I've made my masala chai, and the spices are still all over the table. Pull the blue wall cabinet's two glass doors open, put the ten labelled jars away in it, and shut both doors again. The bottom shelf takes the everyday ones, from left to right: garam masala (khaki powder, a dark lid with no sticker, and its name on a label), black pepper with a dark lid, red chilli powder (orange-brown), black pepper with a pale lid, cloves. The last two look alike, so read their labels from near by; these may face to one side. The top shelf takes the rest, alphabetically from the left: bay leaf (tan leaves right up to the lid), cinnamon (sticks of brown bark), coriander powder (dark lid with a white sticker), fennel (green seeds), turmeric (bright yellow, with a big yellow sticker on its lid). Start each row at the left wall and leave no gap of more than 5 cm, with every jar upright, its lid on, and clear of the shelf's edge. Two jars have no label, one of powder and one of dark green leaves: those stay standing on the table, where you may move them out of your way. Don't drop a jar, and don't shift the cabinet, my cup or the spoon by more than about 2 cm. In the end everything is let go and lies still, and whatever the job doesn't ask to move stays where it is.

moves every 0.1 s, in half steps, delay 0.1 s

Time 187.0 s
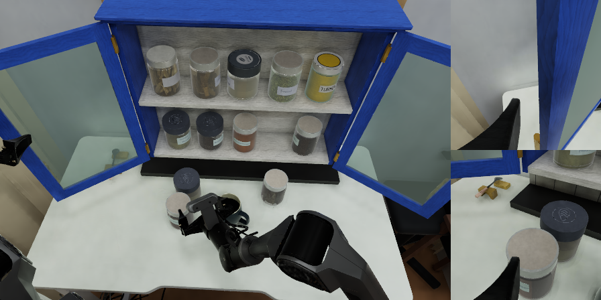C551 R485698353455542578587503549099 L387628362518541589597507477099

R489518483506500500500 L501488530506494510500
R491516484 L501490526506494508500
R491516486506502500500 L503492526506496508500
R491516486 L503492522506496506500
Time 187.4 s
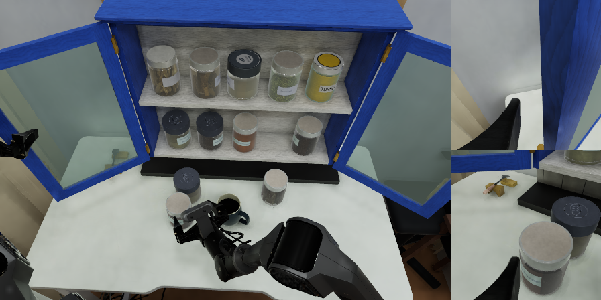C551 R481700350453540579586502550099 L387630367516541590597509478099

R495514488506500500500 L503492520506496506500
R495514488 L503490518504496506500
R495514488 L503490518504496506500
R495514488 L501490518504496506500
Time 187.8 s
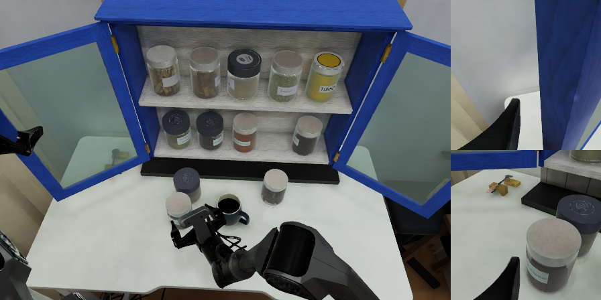C551 R479702347452539579586501551099 L388631370516541590597509478099

R500510494 L499488512506496508500
R504508498 L496484508506496508500
R506508502 L496480504506494508500
R506506502 L498482504506496506500
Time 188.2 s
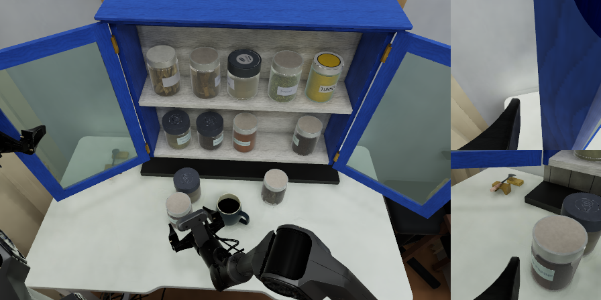C551 R479702346452539579586501551099 L388632371516541590597510478099

R506506502 L498482502506496506500
R506506502 L498482502506496506500
R504506500 L500484500504496506500
R504504500 L502486500
